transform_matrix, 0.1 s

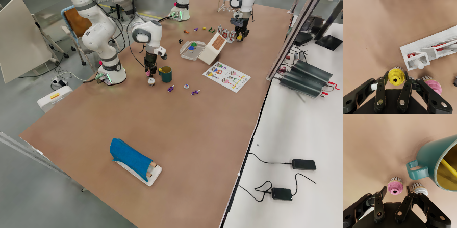R 212 -405 34, -13 -25 -96, 89 -46 0, 66. L 646 363 23, 8 -5 -100, -88 47 -10, 52. Camera 861 -1148 858, -32 50 -81, 86 50 -3
right matrix: 0.440 0.888 -0.129 0.212 0.853 -0.459 -0.247 -0.405 -0.278 -0.001 -0.960 0.034; gripper: 0.066
left matrix: -0.476 -0.875 0.085 0.646 -0.880 0.474 -0.046 0.363 0.000 -0.096 -0.995 0.023; gripper: 0.052

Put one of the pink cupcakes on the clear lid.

right matrix: 0.457 0.881 -0.121 0.212 0.850 -0.472 -0.234 -0.401 -0.263 0.004 -0.965 0.023
left matrix: -0.478 -0.874 0.084 0.646 -0.878 0.476 -0.046 0.363 0.001 -0.096 -0.995 0.029
